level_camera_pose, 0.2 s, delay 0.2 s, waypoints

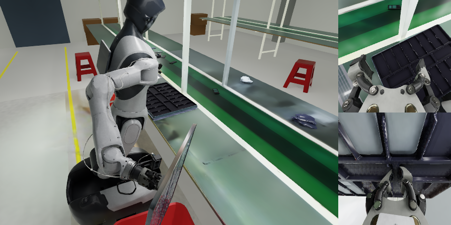R -9 651 521, 91 21 -36, 19 -98 -10, 14. L -68 646 1810, 82 57 2, 2 0 -100, 121. Camera 856, 0 52 86, 100 0 0
R498663380591521464519402490014 L483662702582557502502500400121

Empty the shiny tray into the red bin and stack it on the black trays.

R495667377593503462503400498000
